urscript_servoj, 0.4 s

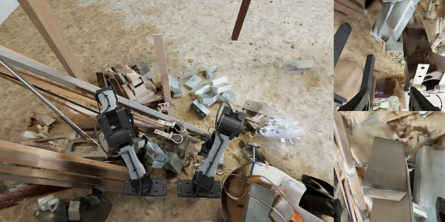R joints -26 133 47 -5 -28 77, 277 -180 208, 19 43 -88, -96 26 -8, 95. L joints 27 112 88 -83 15 -39, 283 228 452, -14 -36 -92, 93 -36 0, 40. Camera -170 -1 1298, 55 3 -83, 3 -100 -2
servoj([-0.4618, 2.3255, 0.8133, -0.0841, -0.4912, 1.3416]) # right
rq_move(8) # right
servoj([0.4758, 1.9539, 1.5355, -1.4549, 0.2551, -0.6882]) # left
rq_move(151) # left

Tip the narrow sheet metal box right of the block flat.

servoj([-0.3459, 2.5092, 0.8091, 0.1978, -0.4864, 1.6853]) # right
rq_move(6) # right
rq_move(150) # left
